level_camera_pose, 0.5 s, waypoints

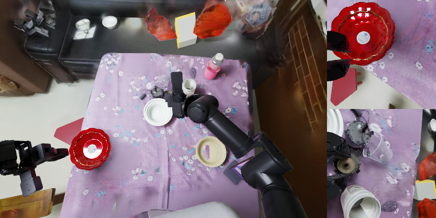R 50 812 366, -5 82 57, 100 -1 9, 31. L -436 771 53, 15 99 7, -89 17 -42, 12. Camera 887, 0 94 33, 100 0 0
R512703342495582557600499509031 L391693263515599507411517458012

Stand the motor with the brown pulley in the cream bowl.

R513691341496582557600499509000
